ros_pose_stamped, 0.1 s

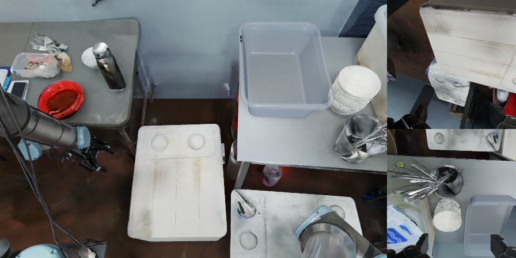R 371 -463 1218, 48 -2 -87, 2 100 -1, 88. L 395 395 689, -25 -78 -57, 95 -7 -31, 87. Camera 6 -1 1728, 46 6 -89, 3 -100 -5
right_pose: {position: {x: 0.3710, y: -0.4628, z: 1.2182}, orientation: {x: 0.009, y: 0.968, z: -0.007, w: 0.250}}
right_gripper: {position: 0.0876}
left_pose: {position: {x: 0.3954, y: 0.3949, z: 0.6890}, orientation: {x: 0.600, y: 0.651, z: -0.421, w: 0.196}}
left_gripper: {position: 0.0873}

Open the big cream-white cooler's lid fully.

left_pose: {position: {x: 0.3871, y: 0.4053, z: 0.5775}, orientation: {x: 0.430, y: 0.706, z: -0.543, w: 0.143}}
left_gripper: {position: 0.0876}
